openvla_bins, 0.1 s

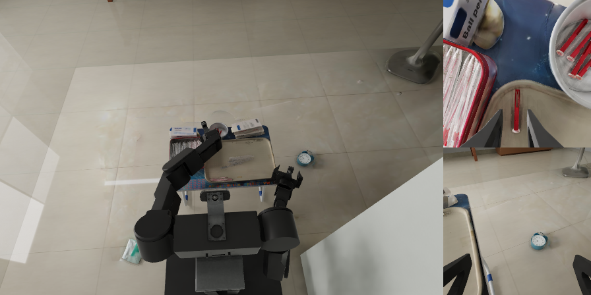R 349 117 1335, 35 -61 71, 93 30 -20, 99. L -74 -27 1479, -14 19 97, 91 -36 20, 23. Camera 1294, -2 -52 -85

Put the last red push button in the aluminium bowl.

128 128 128 128 128 128 253 128 129 129 128 128 127 61
